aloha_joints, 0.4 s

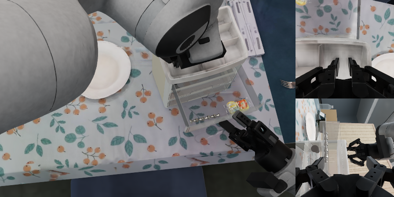R joints -19 18 -39 -166 75 71 42, 291 -263 193, 67 73 14, -10 -10 99, 85. L joints -27 14 -17 -113 6 127 73, 442 -159 214, 1 0 -100, -26 97 0, 20. Camera 109 -60 858, 34 -1 -94, -4 -100 0
[-0.464, 0.250, -0.299, -1.972, 0.100, 2.215, 1.277, 0.24, -0.338, 0.322, -0.672, -2.893, 1.314, 1.243, 0.728, 1.00]

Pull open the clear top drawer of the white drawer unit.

[-0.467, 0.261, -0.300, -1.991, 0.096, 2.234, 1.270, 0.24, -0.346, 0.353, -0.663, -2.881, 1.306, 1.230, 0.710, 1.00]
